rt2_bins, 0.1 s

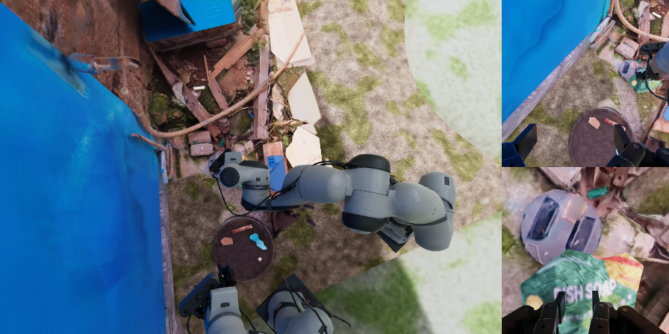R 568 64 98, 10 -14 -98, 5 -99 15, 32. L 343 363 502, 47 -2 -88, 2 -100 3, 88. Camera 415 130 1429, 10 -9 -99, -67 -74 0

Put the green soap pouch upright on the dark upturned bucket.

0 124 132 129 129 129 128 254 128 128 128 128 128 128 0
